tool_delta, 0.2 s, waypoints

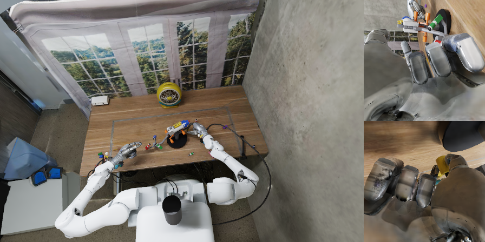R 33 1331 783, -65 74 16, -25 -1 -97, 18, tips -34 -152 236, -34 -179 237, -11 -149 138, 8 -150 135, 27 -154 126. L -303 1184 577, 97 -22 15, 6 74 67, 26, tips -53 149 232, -51 183 232, -27 152 133, -6 155 129, 17 164 122. Camera 1406, -1 84 55, 100 1 0

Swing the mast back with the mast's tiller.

R507514494499500500482r500500500 L500500500500500500503t500501500i500500500r500500500
